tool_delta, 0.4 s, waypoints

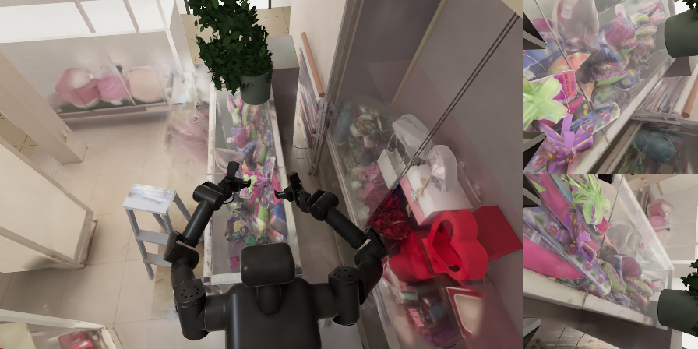R 82 1211 719, -42 53 74, 87 -1 50, 106. L -134 1208 765, 34 60 72, 90 0 -43, 86. Camera 1312, -2 84 54, 100 3 0

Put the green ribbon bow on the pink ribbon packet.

R500500500500500500501 L454455439501508500521
